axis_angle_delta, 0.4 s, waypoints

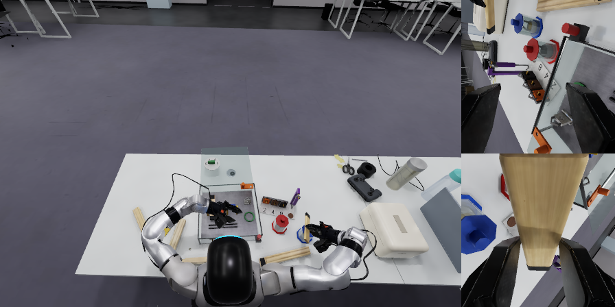R 190 -335 189, 51 47 -72, 42 59 69, 28. L 240 -37 219, -8 -85 -51, -27 52 -81, 50. Camera -108 13 1027, 65 -3 -76, -3 -100 2

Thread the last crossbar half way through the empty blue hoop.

right position: 2.4 6.7 1.6; rotation: 0.98 -0.16 -0.06 19.3; gripper: 0.0
left position: -0.9 -1.3 1.8; rotation: -0.95 0.30 0.11 8.0; gripper: 5.0
